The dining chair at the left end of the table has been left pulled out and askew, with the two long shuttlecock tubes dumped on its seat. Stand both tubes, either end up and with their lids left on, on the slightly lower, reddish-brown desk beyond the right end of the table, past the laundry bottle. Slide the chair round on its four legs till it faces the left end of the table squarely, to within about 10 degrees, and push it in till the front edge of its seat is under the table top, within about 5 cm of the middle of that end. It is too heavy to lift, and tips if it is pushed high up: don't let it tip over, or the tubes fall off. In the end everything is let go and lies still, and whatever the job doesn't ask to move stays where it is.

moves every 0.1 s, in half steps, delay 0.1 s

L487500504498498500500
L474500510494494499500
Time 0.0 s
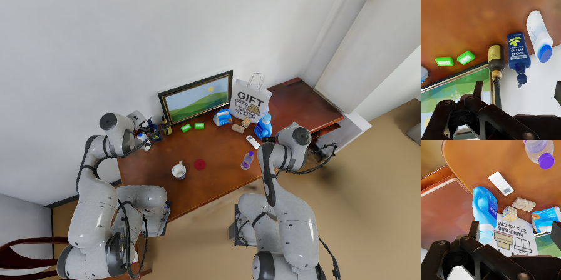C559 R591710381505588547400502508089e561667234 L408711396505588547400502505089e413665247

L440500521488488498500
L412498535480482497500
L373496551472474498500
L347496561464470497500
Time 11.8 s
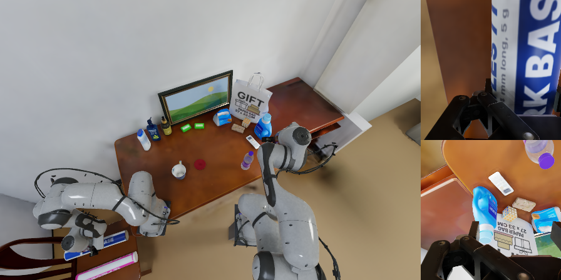C559 R591710381505588547400502508089e561667234 L310860259499600499531499405068e339697299

L522292544503506496490
L523294560502510498490
L522302580502516498490
L522308592504518501490
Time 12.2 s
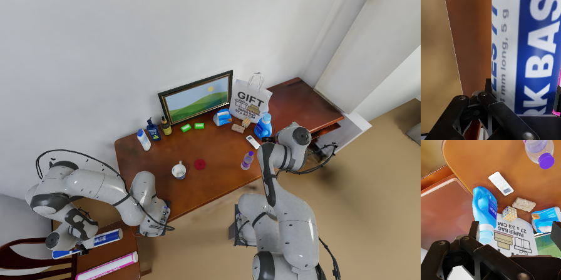C559 R591710381505588547400502508089e561667234 L310836262500600499527499404068e348676308

L518314604504522501490
L516318608504524503490
L513320611506524503490
L510330609507524505490
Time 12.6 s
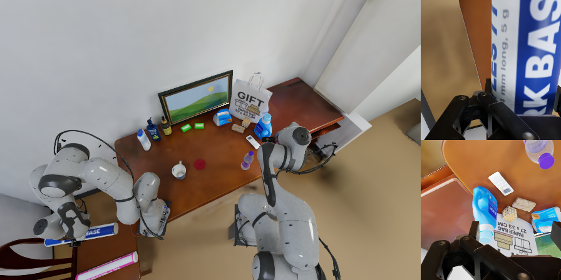C559 R591710381505588547400502508089e561667234 L312807274503600496513496401068e371655316

L509374588509516505490
L505390584513514506490
L504414567511510506490
L496388576509514505490
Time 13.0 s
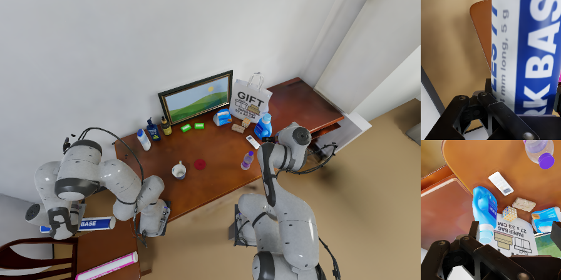C559 R591710381505588547400502508089e561667234 L314792283503600495504495400068e390644309

L488360591511518508490
L482332604513522510490
L477314608515524510490
L477304600511524510490
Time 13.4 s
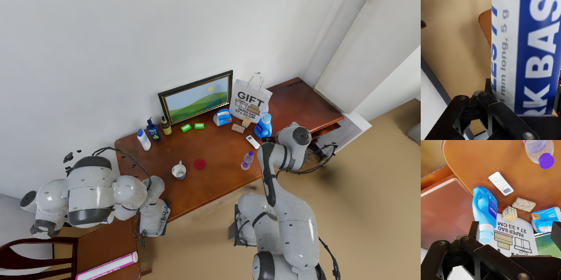C559 R591710381505588547400502508089e561667234 L316776295504600496493496400068e407641290

L479306594507524509490
L482310590505526507490
L486316593503526507490
L487320597503528505490
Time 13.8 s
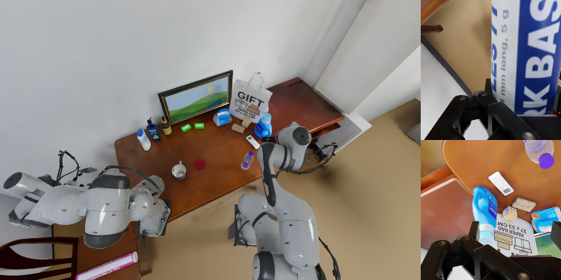C559 R591710381505588547400502508089e561667234 L315751308502600499480499402068e422644278

R495498505502500502500 L496330615504534503490
R490494513503500507500 L506340630506538501490
R478488527508498513500 L524364649506546499490
R468480540511496520500 L540384664506554499490
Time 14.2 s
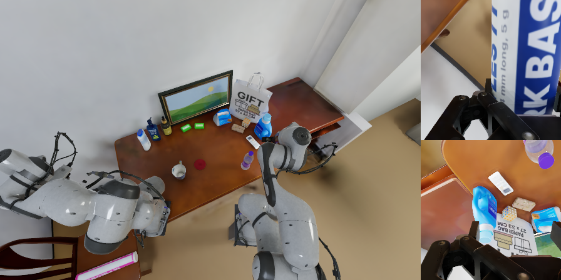C559 R590710381505588548400501508089e562666234 L316728322500600498465498406068e425646275

R453472557516496529500 L554408672507558497490
R444464572519494535500 L564422678505562497490
R434456585522494542500 L570430679505562497490
R431452593523494546500 L574434679505564497490
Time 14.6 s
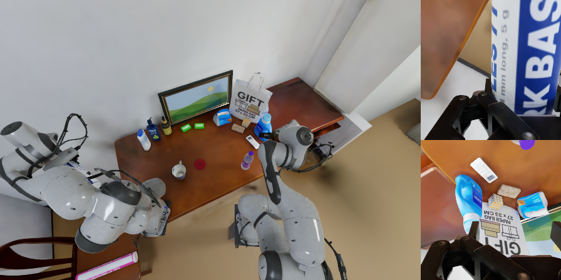C559 R584707389493583555401488505089e567664236 L325717344499600498441497419068e423645275

R428452598523494546500 L580438678505564497490
R428452600523492548500 L584442677505564497490
R428452600523492546500 L600450667505566495490
R428450600523492546500 L613456659503566494490
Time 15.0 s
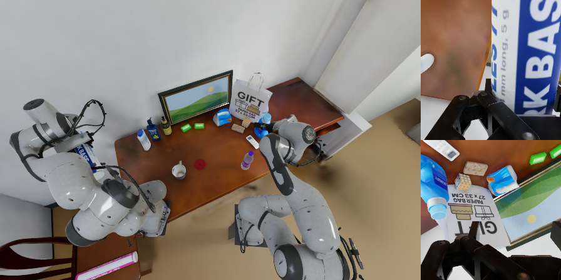C559 R571699403470569566407462498089e581659243 L340710370498600498418497444068e418644278

R426450598523492546500 L632464644503566494490
R422452597521492546500 L643470633503566494490
R406458585511492546500 L653476625503566494490
R390464572499492546500 L660478618503566494490
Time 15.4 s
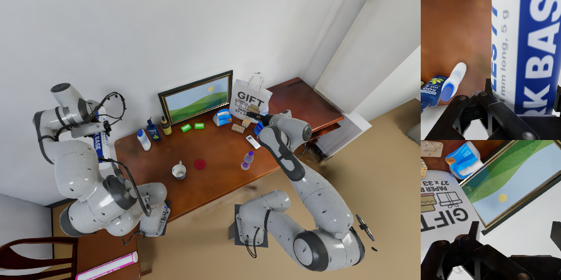C559 R560693415455554571418444491089e594655253 L357708385498600498405497468068e415643280

R381474549483494542500 L665482612503566494490
R378482532474496538500 L669482609503568492490
R380488520464498535500 L675484602503568492490
R377492509460498534500 L678482594503566492490
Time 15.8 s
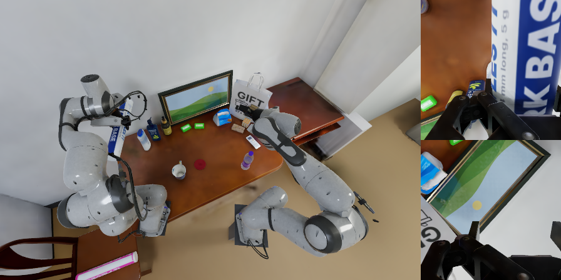C559 R540691421440548565434425494089e601651267 L384707399497600498400497503068e414642283

R374492505456498534500 L684482581503566492490
R372494503454496533500 L688482567503566492490
R372494503455496531500 L694484554503564492490
R374494503455496531500 L697484547503564492490
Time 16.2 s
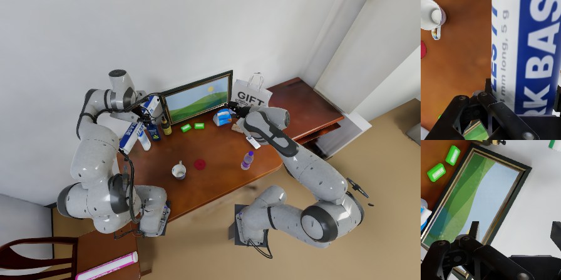C559 R524691420432549554445417508089e598648274 L406707405497600498405498530068e413641286

R382494504459498530500 L694484540503562492490
R390494505461498528500 L692484540503562492490
R402494505466498523500 L676484539502556490490
R414494505468498521500 L664484539502550490490
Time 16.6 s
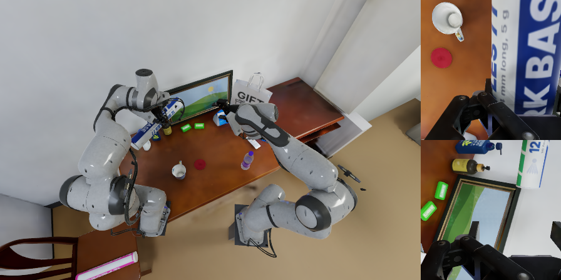C559 R507691419424549544457413523089e594644283 L431707406496600499417497556068e413641289

R428492505473498518500 L640486538502542490490
R441492505477498517500 L624486535502538490490
R455492505482498513500 L602486534502530490490
R467492505484498512500 L586486531502524490490
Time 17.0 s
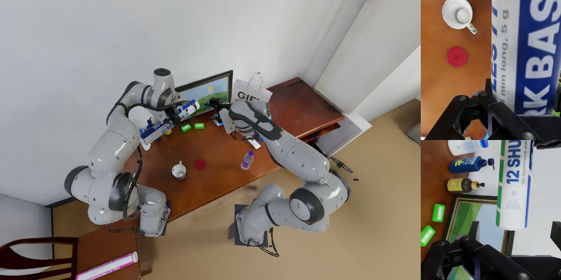C559 R495691419420547537464413534089e590642288 L449707408495600499430497571068e414640294

R479492505488500510500 L566486528502518488490
R487492506493500507500 L553486526502514488490
R491492505495500505500 L545486523502510488490
R493492503495500505500 L541486523502508490490
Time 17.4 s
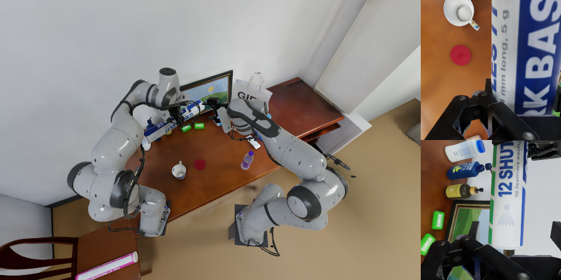C559 R493691419419547535466413536089e589642290 L452707409495600499433498574068e415640297

R493492503495500505500 L541486523502508490490
R493492503495500505500 L541486521502508490490
R495494503 L535490520502506490490
R496496501 L524494514501504494490
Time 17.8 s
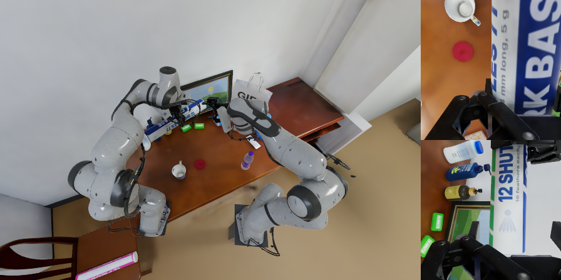C559 R493690419418546535467413537089e589642290 L455706410498600500434499575068e415639297

L511498508
hold
hold
L496500497
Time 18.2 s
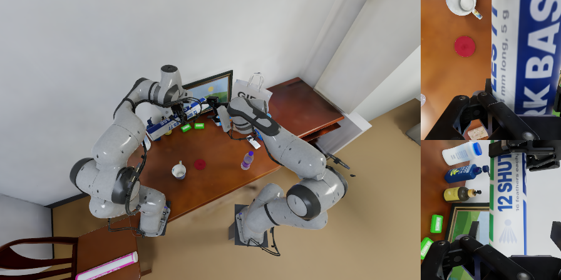C559 R492690419418546534468413538089e589642291 L458705412500600500435500576068e416639299

L496500497
L497500495
L499500496
L499500496
L499500496
L499500496
L499500496
L499500496
L499500496
L499502496
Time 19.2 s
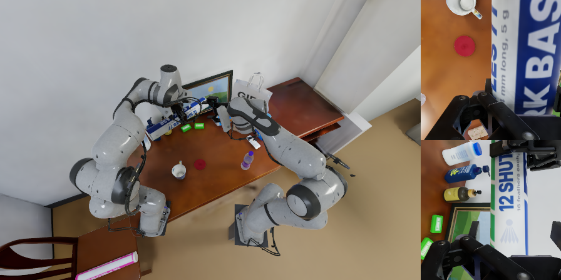C559 R492690419418546534468413538089e589642291 L457705412500600500435500576068e415639299

L499502496
L498504498
hold
hold
hold
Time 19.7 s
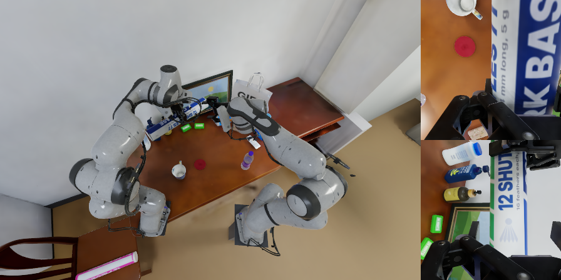C559 R492690419418546534468413538089e589642291 L457705411500600500435500576068e415639299

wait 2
R489506504
R478512511
R454526523
R434538536
R424546547
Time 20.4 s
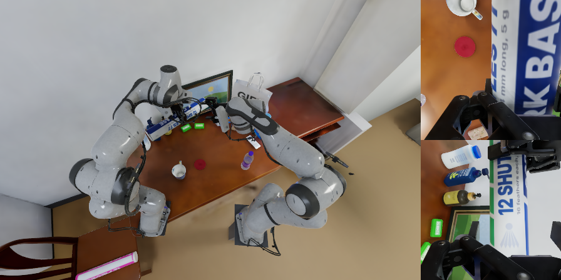C559 R488692419417544533470413540089e586641293 L457705411500600500435500576068e415639299

R421548555505502495500
R425546555505502495500
R431542554505502495500
R446534548507502495500
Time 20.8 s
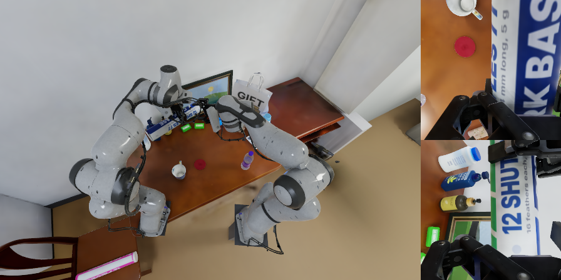C559 R476698424417545532469414540089e577640301 L457705411500600500435500576068e415639299

R459528542507502495500
R475516533507502497500
R488508524507502497500
R495502517507502497500
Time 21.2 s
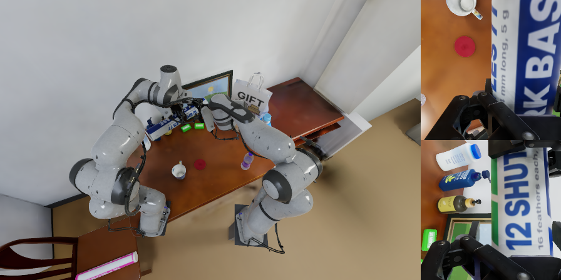C559 R471702427417545532468414540089e571640305 L457705411500600500435500576068e415639299

R500500514507502497500
R500502512
R500504510
R501504508
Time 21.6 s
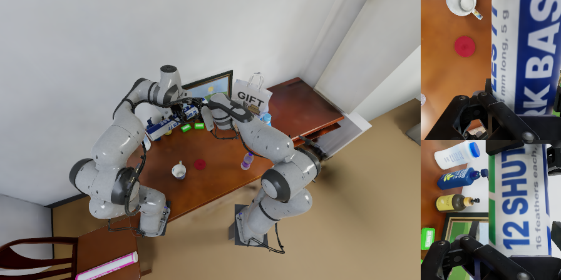C559 R471701428417545533468414539089e570640305 L457705411500600500435500576068e415639299

R499504506
R499502504
hold
hold
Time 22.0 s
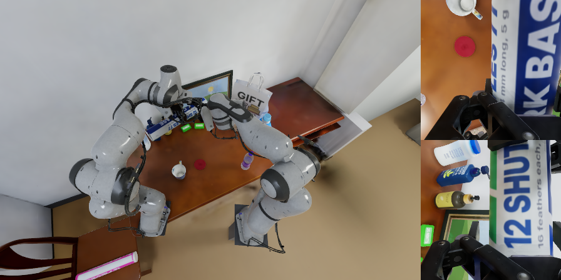C559 R471702429418546534468413538089e569640306 L457705411500600500435500576068e415639299

hold
hold
R500500500498500502466
R500500500498500502466
R500500498500500500469
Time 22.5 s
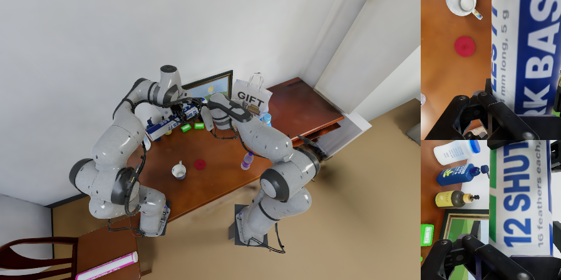C559 R471702429418546535468413538075e569640306 L457705411500600500435500576068e415639299

R498500498500500500479
R498502498500498500487
R498500498500498500487
R498500498500498500488
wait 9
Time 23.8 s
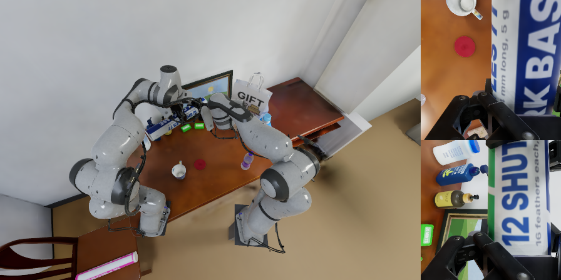C559 R471702429418545534468413538067e569640306 L457705411500600500435500576068e415639299

hold
L500498500500500500522
L500498500500500500522
L500498500500500500521
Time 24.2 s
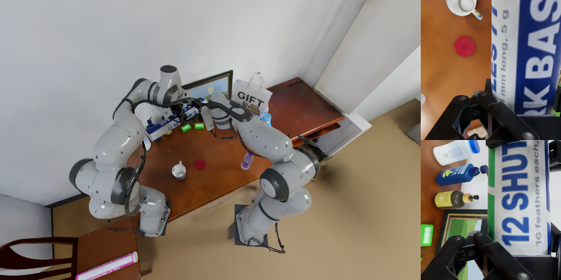C559 R471702429418545534468413538067e569640306 L457705411500600500435500576073e415639299

L500500500500500500512
R506496503
R506494503 L500504498
R506494503 L500504498
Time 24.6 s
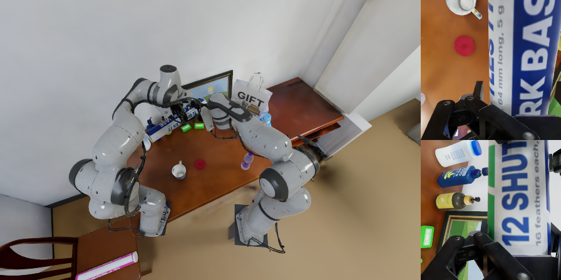C559 R471702429417546533467413537067e569640306 L457705412500600500435500576089e415639299

R506494503 L500504498
R506494503 L500504498
R504494503 L500504498
R502494500 L500504500
R500496498 L500504498
L500490498
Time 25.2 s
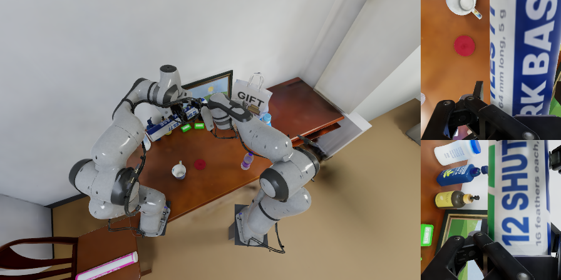C559 R471702429418545534467413537067e569640306 L457705412500600500435500576089e415639299

L500474500
L500440500
L498406498
L482386501498496502500
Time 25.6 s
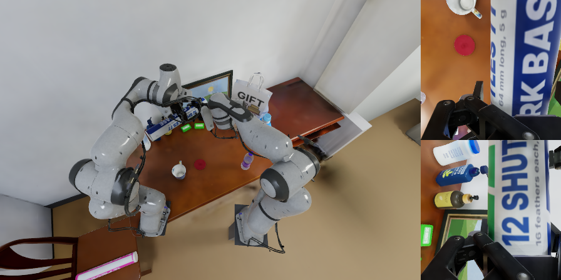C559 R471701429418545534468413538067e569640306 L457702412500600501435500576089e415639299

L465378507498492502500
R506498499503500496490 L412412517498478502500
R514492498507498495490 L366446528498468502500
R527480496516496488490 L329478534496458501500
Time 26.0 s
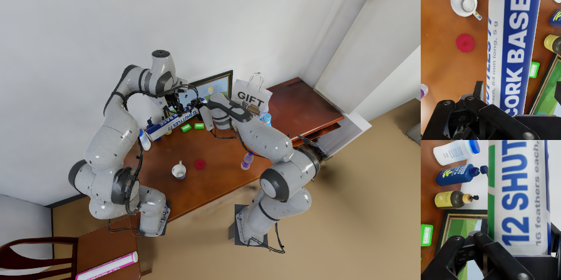C559 R471701429418546534467413537067e569640306 L451686412501600502431500573089e415639299

R539468494523494485490 L313494532496454501500
R556454488532490479490 L309498529495454503500
R569446484540488474490 L312500528497454504500
R580440482545486471490 L316500528497454504500
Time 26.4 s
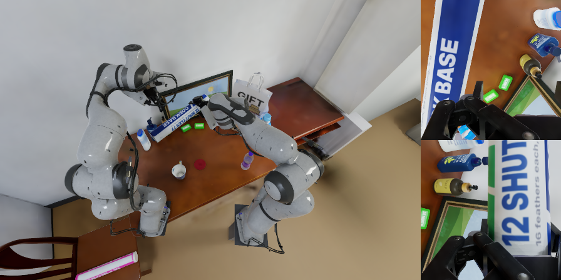C559 R478695430422549539457413524067e574640302 L420686417502600501415501553089e413639300

R582438478550484467490 L317500531497452504500
R584440479552482465490 L316502528497452504500
R584442479552482464490 L314506528497452506500
R584444479552482464490 L316518512497454506500
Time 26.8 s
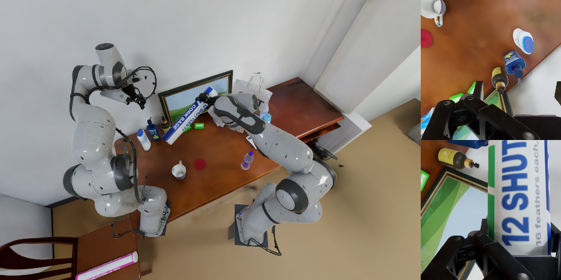C559 R488685429427551546444417503067e581640295 L396687419502600500406502534089e412639303

R584446481552482464490 L318530498499454506500
R584448483552482462490 L326546473499456504500
R583448484552482462490 L333558454499456504500
R591452486553484460490 L344570434499458504500
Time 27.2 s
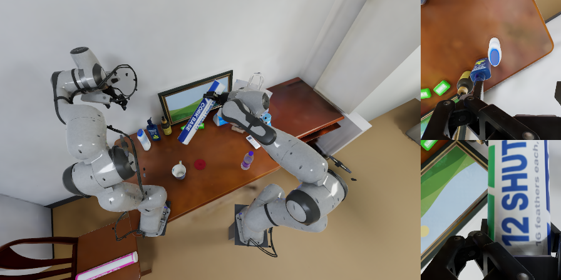C559 R502673428433550555430433476067e589642285 L366694417502600500400502508089e410639307

R597454489553484460490 L352578423499460504500
R624468495549490457490 L357582415499462504500
R648478500545494456490 L360584412501462504500
R667494505541500458490 L360584410501462504500
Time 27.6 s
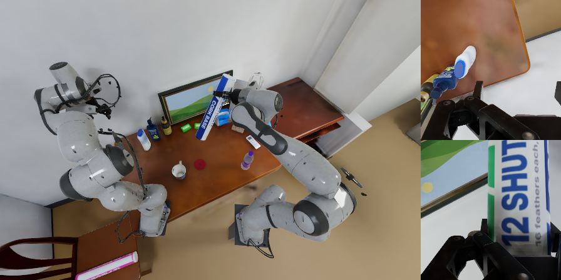C559 R515665427439547564422452460067e593645278 L346704407502600499401502490089e408639306

R679504509537502459490 L360584410501462504500
R680512512534504461490 L360584410499462504500
R680514514532504460490 L358584411499462504500
R677516517528506464490 L361582406497462504500
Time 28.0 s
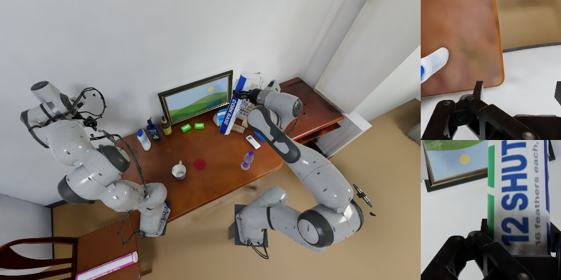C559 R542662429450544574413476457067e596648269 L325717393502600500405502470089e405640305

R675518519526508465490 L365580402498462502500
R674520525521512471490 L380574388500462502500
R673524531516518476490 L394566376502462500500
R672528537509522481490 L415556357502462500500
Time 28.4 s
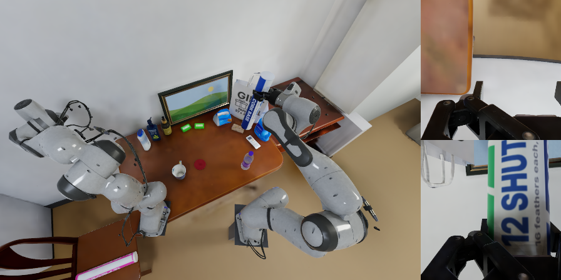C559 R569662432462541583408492462067e599651265 L305729377500600499413500451089e402640309

R672530543504526484490 L433546344504460501500
R675532549500528488490 L448538336504460501500
R678528556498530488490 L459532330504460501500
R681526560498532488490 L466528329504462503500
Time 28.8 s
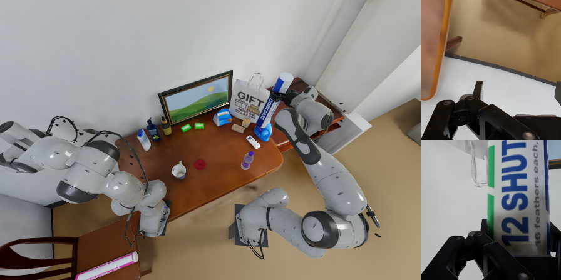C559 R598666436477538589403495477067e599651266 L292738349501600499427500432089e400641307

R684524565496532487490 L470526327504462503500
R684526567496534487490 L470526325501462504500
R684526569496532487490 L470526325501462504500
R676532578496530487490 L470530325499462504500
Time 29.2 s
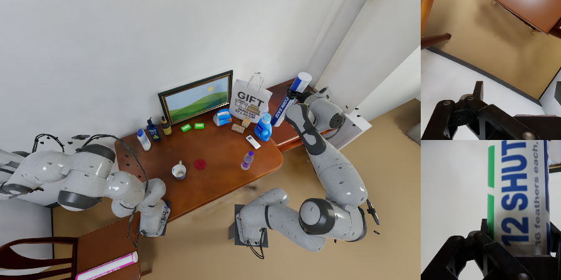C559 R625669441494539592400495496067e599648274 L287742322501600500443501418089e399641303

R669538585498528490490 L471534323500462502500
R657550599498524488490 L482548327500460500500
R645560607498520488490 L493560333500462500500
R632566615498516486490 L518578345498462498500
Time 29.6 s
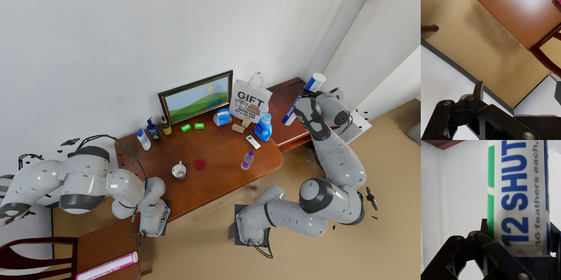C559 R646678450505541591401494509067e603647287 L285747298501600501460501408089e398641302

R626566616498514486490 L540592356496464497500
R621562618500512484490 L564606372497466495500
R622560616502512484490 L579612383499468496500
R623558618504510484490 L590616388501470496500
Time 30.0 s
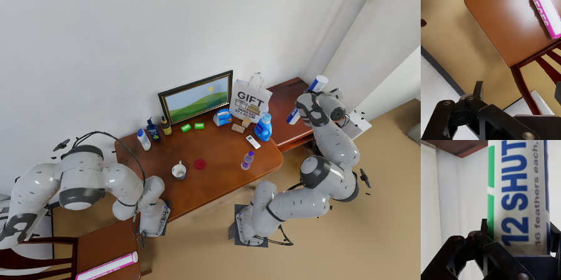C559 R664693465514543589402494519067e610652307 L292760276504600500479501402089e393642304

R625560620504508486490 L594616391501470496500
R631560623506508489490 L596616389501470496500
R634558626506510489490 L596618387499470494500
R635558624508512489490 L596618387497470493500
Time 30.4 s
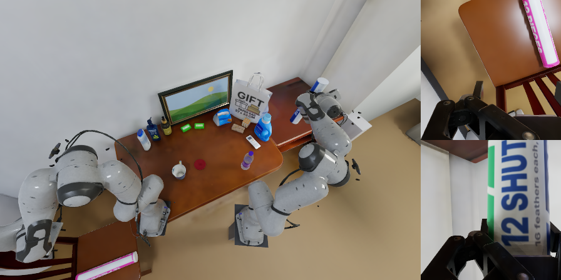C559 R681711480521545587403496525067e618666328 L309780259506600503499503400089e386645307

R631558623508512487490 L594622387495470493500
R604568601508508487490 L594624387495470491500
R581576579506504487490 L596624387495472491500
R557572551506502487490 L596626389497472491500
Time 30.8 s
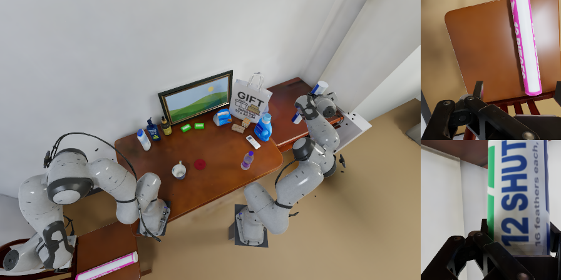C559 R693728492525545586405495530067e622682342 L322795245509600504515503401089e374651307

R546562531506500485490 L593626393497472491500
R539536522509500483490 L578626411499478494500
R531516519509500483490 L566626425499482496500
R528492516509498483490 L547630457498488498500
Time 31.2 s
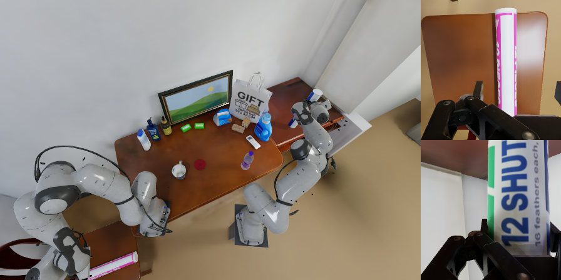C559 R696750495525546585405494531067e626697348 L340815229513599505532501405089e359663299

R528476514509498483490 L535632481498494498500
R528456514507498481490 L526634504
R526446512507498481490 L522636516
R524438512507498483490 L519632519
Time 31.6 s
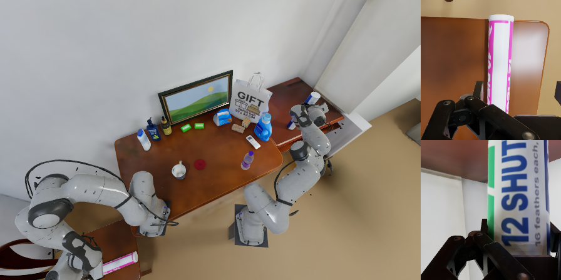C559 R696755496526545586405494532067e627702349 L346834230514599505536499407089e351675290

R523436512507498483490 L521630519
R523438512505498483490 L516614515
R523440510505498483490 L513600510
R519450509504498484490 L505576505
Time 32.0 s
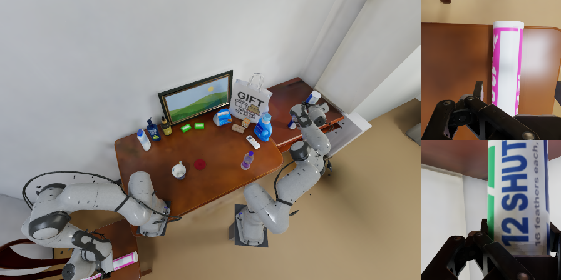C559 R697752496526543586405495531067e627702349 L350849234515599505536499407089e346686285

R509466507502498490490 L500558500
R501484506 L495536495
R497498504 L491520495
R496504501 L491508493
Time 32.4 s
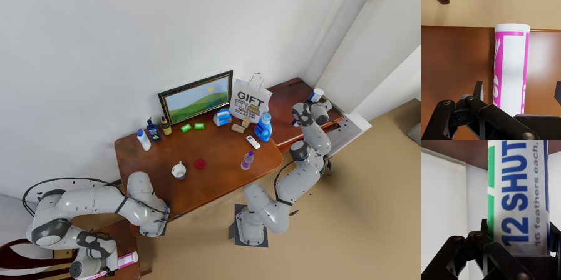C559 R700746497528540587405500531067e626702349 L352857235515599505536499407089e344693281

R498506500 L491504495
R500506498 L491502495
R502506498 L492502497
R502504498 L494502497
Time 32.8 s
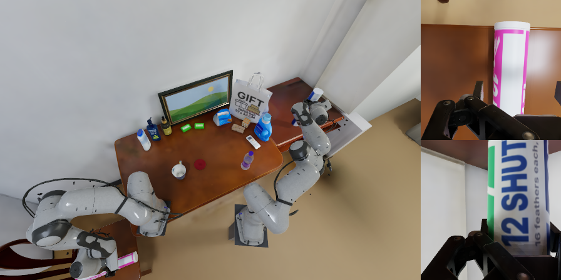C559 R699747497528540587405501530067e626702349 L351858235514599504535499406089e344693280

L496502497
hold
hold
hold
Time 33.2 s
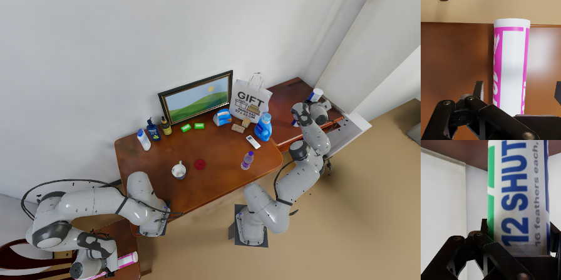C559 R699747497528541587405501530067e626702350 L351858234513599505535500406089e344693279

hold
hold
hold
hold
R498514498 L490508497500500502500
